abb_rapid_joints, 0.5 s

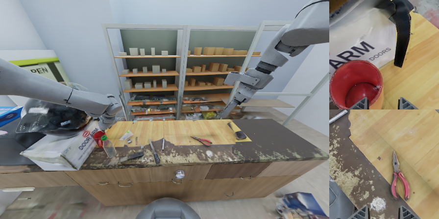R joints 94 -72 -126 -115 55 -77 57, 472 -300 334, 17 20 -97, 76 -64 0, 32. L joints -77 51 157 -118 -164 -35 61, 551 446 146, 33 49 -80, 82 -57 -1, 32. Base. Camera 48 27 636, 84 0 -54, -1 -100 0
T_ROB_R: MoveAbsJ [93.8,-71.9,-126.5,-114.6,55.2,-77.1,57.0], vmax, fine, tool0;
T_ROB_R: g_MoveTo 31.7;
T_ROB_L: MoveAbsJ [-76.9,51.3,157.1,-118.4,-164.3,-34.5,61.1], vmax, fine, tool0;
T_ROB_L: g_MoveTo 31.7;
Set_base [0.0,0.0,0.0];

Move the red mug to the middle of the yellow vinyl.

T_ROB_R: g_MoveTo 33.5;
T_ROB_L: MoveAbsJ [-75.2,50.9,156.1,-117.7,-164.9,-36.8,61.1], vmax, fine, tool0;
T_ROB_L: g_MoveTo 32.8;
Set_base [-0.2,0.1,0.0];
